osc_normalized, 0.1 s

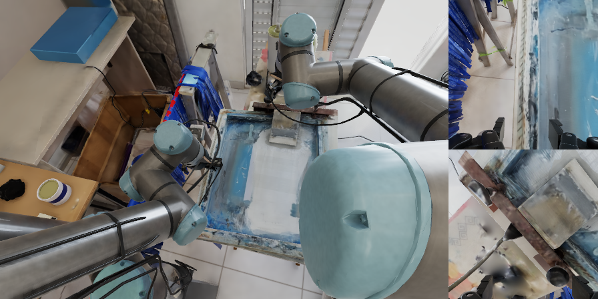R 689 29 169, 39 8 -92, -71 66 -24, 88. L 388 239 71, 26 1 -97, 6 -100 0, 53. Camera 75 0 752, 48 24 -84, 25 -96 -13

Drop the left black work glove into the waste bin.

[0.142, 0.077, -0.044, 0.036, 0.009, -0.019, -1.00, 0.000, 0.000, 0.000, 0.000, 0.000, 0.000, -0.21]
